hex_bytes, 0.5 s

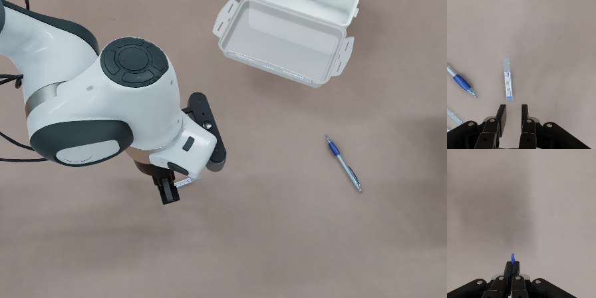R 537 721 435, 0 100 0, -2 0 100, 3. L -94 744 287, -1 100 -2, 31 -1 -95, 23. Camera 799, 1 90 43, 100 -1 0

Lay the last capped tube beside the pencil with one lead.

800800800800800800FFF7B97ED8817EF7EE7AEBC8
